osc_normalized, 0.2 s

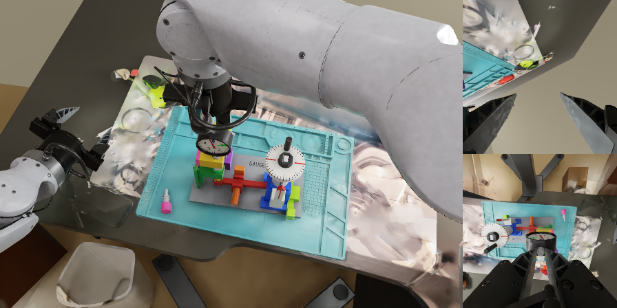R 413 123 260, 2 0 -100, 1 100 0, 11. L 450 382 173, 91 -12 -40, 29 86 41, 74. Camera 83 40 790, 47 7 -88, 16 -99 0

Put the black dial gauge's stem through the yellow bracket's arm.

[0.000, -0.001, -0.027, 0.002, 0.001, 0.001, 1.00, 0.000, 0.000, 0.000, 0.000, 0.000, 0.000, -0.79]
